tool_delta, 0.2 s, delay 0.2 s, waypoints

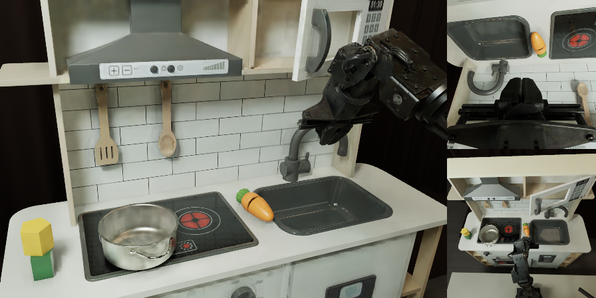R 145 182 506, -9 78 62, -98 6 -21, 0. Camera 460, 1 38 92, 100 -3 0

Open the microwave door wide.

R399529502505460513500
